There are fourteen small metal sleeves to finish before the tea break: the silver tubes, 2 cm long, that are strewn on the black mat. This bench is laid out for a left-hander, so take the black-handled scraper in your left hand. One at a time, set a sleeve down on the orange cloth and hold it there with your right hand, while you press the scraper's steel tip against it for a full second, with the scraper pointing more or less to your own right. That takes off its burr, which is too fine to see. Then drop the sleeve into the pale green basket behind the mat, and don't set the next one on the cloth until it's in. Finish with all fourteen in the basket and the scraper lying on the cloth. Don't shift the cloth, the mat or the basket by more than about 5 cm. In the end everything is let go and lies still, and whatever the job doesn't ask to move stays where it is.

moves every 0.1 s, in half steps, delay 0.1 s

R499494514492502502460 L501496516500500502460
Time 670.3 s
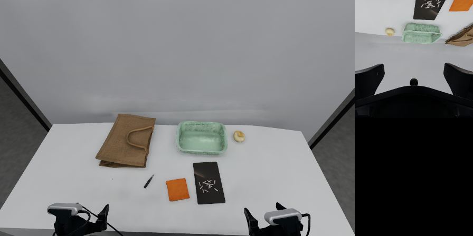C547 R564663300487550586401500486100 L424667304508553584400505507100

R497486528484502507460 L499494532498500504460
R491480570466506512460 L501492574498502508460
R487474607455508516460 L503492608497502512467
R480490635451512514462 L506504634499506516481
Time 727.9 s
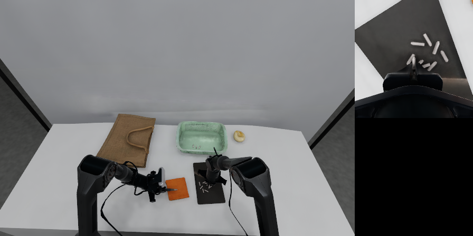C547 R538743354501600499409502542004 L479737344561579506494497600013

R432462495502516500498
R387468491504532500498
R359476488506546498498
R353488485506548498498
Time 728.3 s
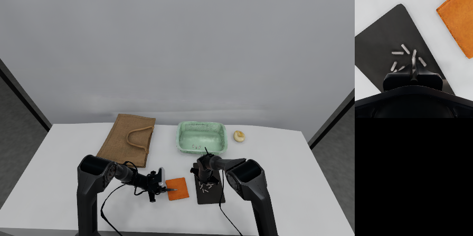C547 R525739353502600500414501551004 L479737344561579506494497600013

R363502478504546498498
R403516478500530498498
R433524481500518498498
R465524488498508496498
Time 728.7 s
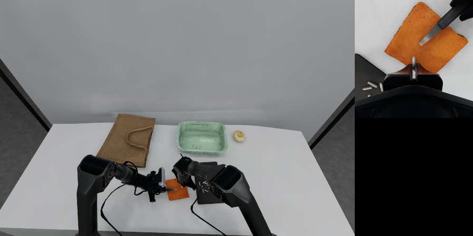C547 R503740350502600503426500568004 L479737344561579506494497600013

R478518491
R490508494
R498502496
hold
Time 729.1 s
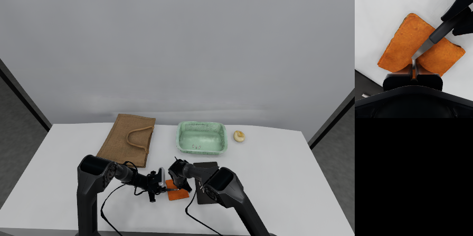C547 R499743349504600503428501570004 L479737344561579506494497600013

hold
hold
hold
hold
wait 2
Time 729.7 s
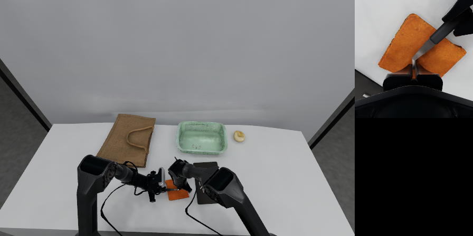C547 R499743349504600502428502570004 L479737344561579506494497600013

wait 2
R498502502 L502502504
R498504502 L506504508502500500490
R498506502 L508510508
R500508500 L510520506500502500490
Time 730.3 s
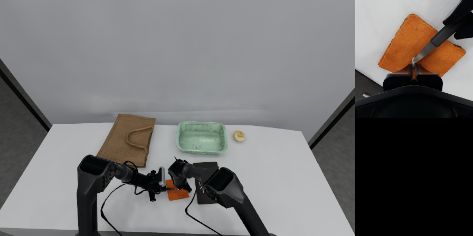C547 R499743349504600502428502570004 L480736345562578507494496600013

R500506500 L508524504
R500504500 L508522500496502502490
L506514498
L506510496
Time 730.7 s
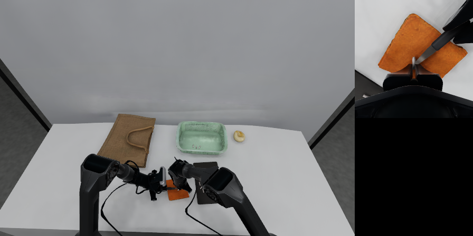C547 R499744349505600502428502570004 L481739346562578507495496600013

L504510494
L502510492
L502510494
L502508494
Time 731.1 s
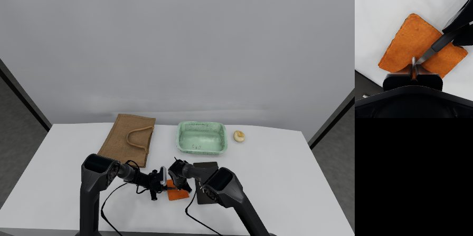C547 R499744349505600502428502570004 L481739346562578506495496600013

L500506494
L500504496
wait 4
L500504498
L500508496498500500490
L500510496
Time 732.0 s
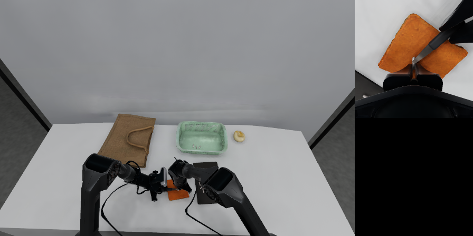C547 R499744349505600502428502570004 L481740346561579505495497600013

L500510498
L500508500
L500506500
R498496502 L500506500
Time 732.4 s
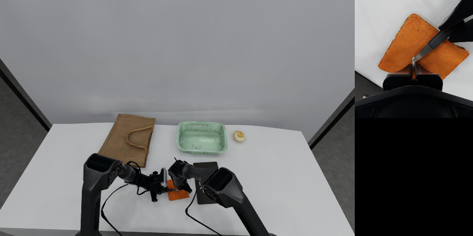C547 R499745349505600501428503570004 L481741345561579505495498600013

L500506500
L500506500
R498498502 L500504500
R498498502 L498504500
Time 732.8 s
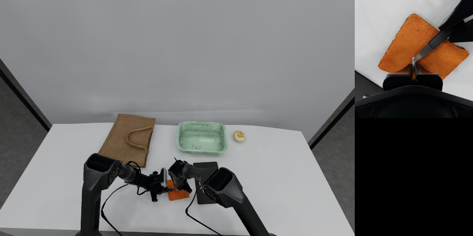C547 R500745349505600502428503570004 L481741345561579505495498600013

R498498502 L498504500
L498504500
hold
hold
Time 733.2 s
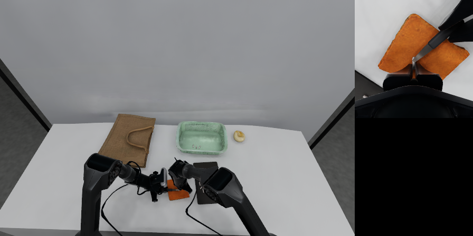C547 R500745349505600502428503570004 L482741345562579505495498600013

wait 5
R498492500 L494486496
R498486500 L492470496504498500490
R506474508 L486470493
R515462515 L483474489502498500490
R534448550504494502498 L490480490
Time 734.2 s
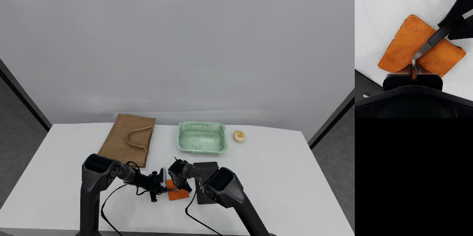C547 R499743349504600502428502570004 L481739345561579506495497600013

R554436588506490502498 L492486492
R568422629514480503498 L492494492
R571414651518472503498 L494494490
R571424651522464501498 L500488496
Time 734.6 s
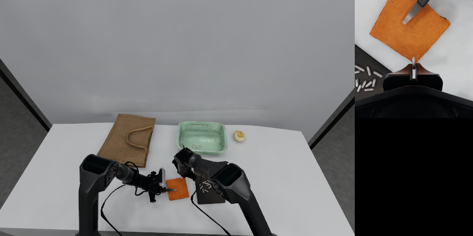C547 R505733364500600508424495565004 L479739344560580506494497600012

R571434649522460499498 L502486498
R575456649524458497498 L504486498
R579476649522458495498 L504488500
R574512637518464495498 L504490500
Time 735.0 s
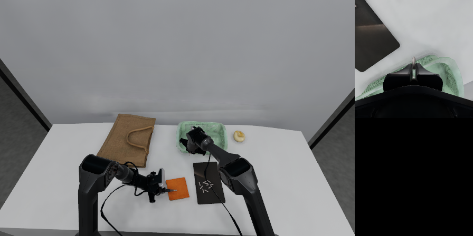C547 R515720392494597524413484546004 L479738344560580506494497600012

R568538623514470495498 L504494500
R550570588508478496498 L504496502
R535588558504482496498
R519582527500490496498
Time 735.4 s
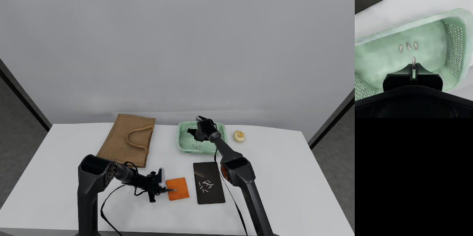C547 R525725413491594532407481530004 L479737344561579506494497600012

R511566512498494498498
R506536506
R506516506
R508504508
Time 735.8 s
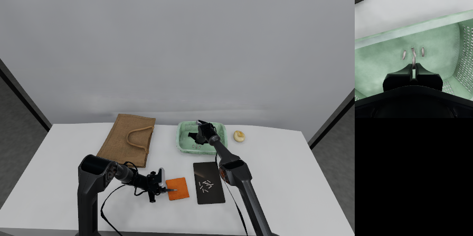C547 R526735414491595530406482528004 L479737344561579506494497600012

R508504506
R508504506
R508506504
R506506504
R504506502
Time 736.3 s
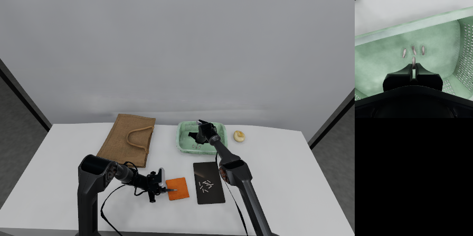C547 R527735415491594531406482527004 L479737344561579506494497600012

R502506500
hold
hold
hold
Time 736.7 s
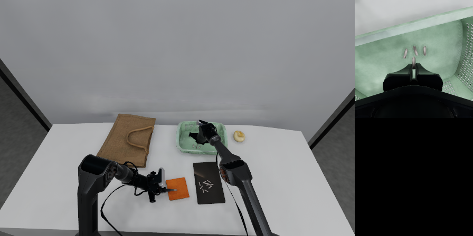C547 R527736415491595531405482527004 L479737344561579506494497600012

hold
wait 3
R500500498500500500514
R500500498500500500511
R500502498500500500507
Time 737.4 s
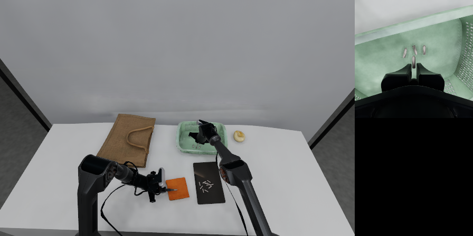C547 R527736415491595531405482527010 L479737344561579506494497600012

hold
hold
R500494500
R498478498
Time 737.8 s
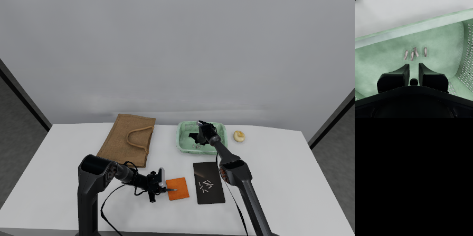C547 R527737414491595531405482527014 L479737344561579506494497600012

R498462496
R497436478498494498500
R496420458494490494500
R492432416487482489500
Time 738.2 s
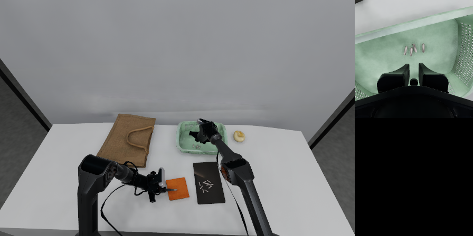C547 R528730413491595531405482526014 L479737344561579506494497600013

R489452382481476487500
R483490353477468483500
R481512343477462483500
R483534341477458483500
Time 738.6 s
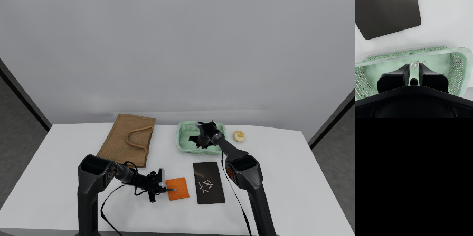C547 R527722394493598519402490516014 L479737344561579506494497600013

R487544342477458483500
R487554358479462487500
R488562370481466489500
R492560408488474493500
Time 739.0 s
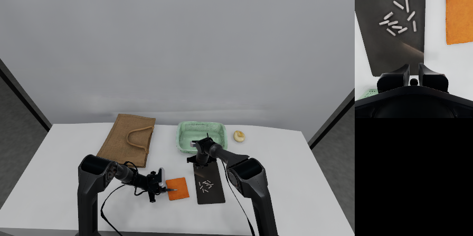C547 R525729367499600505400499495014 L479737344561579506494497600013

R493558438492482494500
R495544468496490498500
R497538484496494498500
R499530488
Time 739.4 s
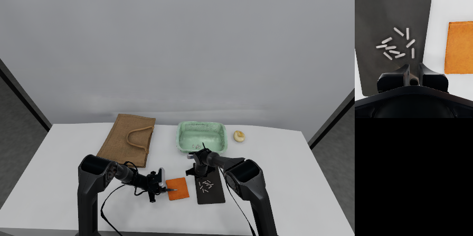C547 R524736358500600501401500485014 L479737344561579506494497600013

R500522490
R500514490
R500512490
R500512492
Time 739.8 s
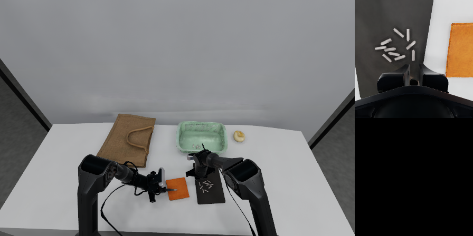C547 R524738358501600500401501484014 L479737344561579506494497600013

R502512492
R502510492
R500506494
R500502496
hold
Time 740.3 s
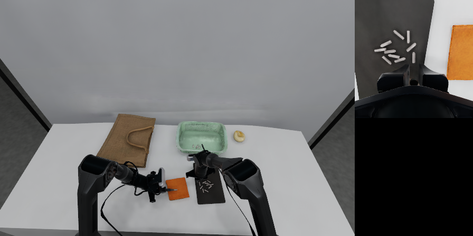C547 R524739357501600499401501484014 L479737344561579506494497600013

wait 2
R500512498
R502524498
R500528500
R500526502
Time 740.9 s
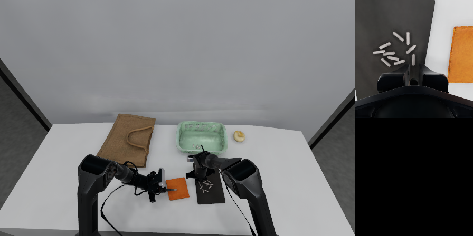C547 R524741356502600499401501484014 L479737344561579506494497600013

R500518504
R500514504
R500508504
R500502504
